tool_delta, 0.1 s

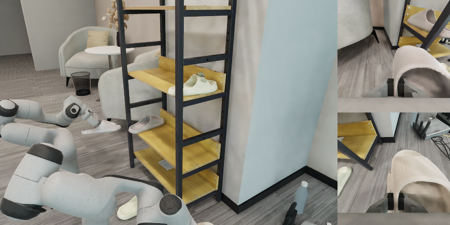R 73 830 710, 24 89 38, 68 12 -73, 7. L -477 754 1553, 69 71 10, 28 -14 -95, 6. Camera 1048, 0 39 92, 100 0 0

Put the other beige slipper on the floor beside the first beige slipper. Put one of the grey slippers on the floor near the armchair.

R493543532494505502493 L465463538508499501494
